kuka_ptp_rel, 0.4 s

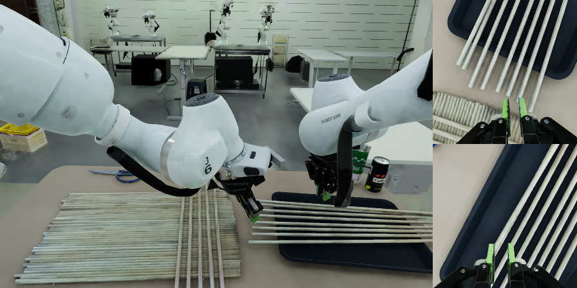R joints 16 4 -5 -123 -13 129 86, 550 -327 83, 7 -16 -99, -91 -42 0, 18. L joints -35 15 -12 -115 -10 151 27, 450 -110 85, 15 -36 -92, -91 -40 1, 17. Camera -89 -15 554, 89 0 -45, 1 -100 2

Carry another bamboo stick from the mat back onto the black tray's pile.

R: PTP_REL {A1 3.94, A2 3.71, A3 5.04, A4 4.37, A5 -0.31, A6 1.87, A7 -13.21}
R: GRIP(17.0)
L: PTP_REL {A1 -8.59, A2 -10.85, A3 5.38, A4 -14.90, A5 19.23, A6 5.13, A7 -41.84}
L: GRIP(17.2)
